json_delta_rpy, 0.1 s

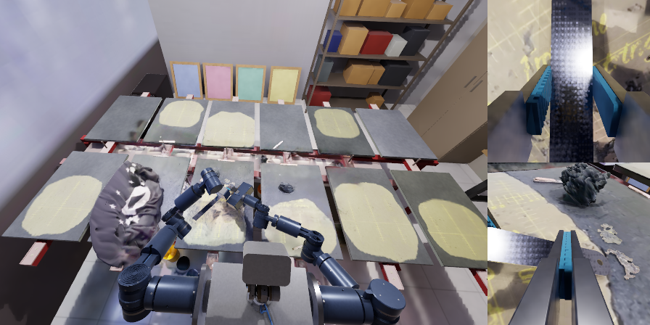R 571 170 36, 59 70 -41, 80 -59 14, 0. L 521 208 35, 17 -11 -98, -51 -86 0, 28. Camera -55 58 1063, 64 2 -77, 5 -100 2

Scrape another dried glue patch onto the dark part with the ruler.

{"right": {"position": {"x": 4.1, "y": -2.2, "z": 0.7}, "rotation": {"roll": 0.1, "pitch": 0.0, "yaw": -0.1}}, "left": {"position": {"x": 4.5, "y": -2.2, "z": 0.3}, "rotation": {"roll": 0.4, "pitch": 0.4, "yaw": -0.3}, "grip": 0.00}}
